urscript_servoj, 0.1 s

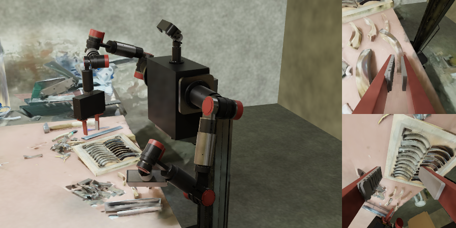R joints 18 102 -1 -65 -71 -93 -41, 431 -44 163, 0 0 -100, -88 -47 0, 59. L joints -106 -75 88 -117 -86 129 63, 308 286 36, -34 -68 -65, -89 45 0, 9. Torso joints 647. Base. Head -9 49. Camera 832 1530 814, -42 -84 -34, -90 44 0
servoj([0.3199, 1.7829, -0.0237, -1.1370, -1.2471, -1.6180, -0.7081]) # right
rq_move(39) # right
servoj([-1.8459, -1.3074, 1.5342, -2.0462, -1.4994, 2.2494, 1.1018]) # left
rq_move(221) # left
set_torso([0.647])
set_base([0.000, 0.000, 0.0000])
set_head([-0.1487, 0.8494])

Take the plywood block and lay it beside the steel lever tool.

rq_move(37) # right
servoj([-1.8320, -1.3106, 1.5385, -2.0333, -1.4734, 2.2413, 1.1346]) # left
rq_move(255) # left
set_base([0.000, 0.000, -0.0006])
set_head([-0.1483, 0.8469])
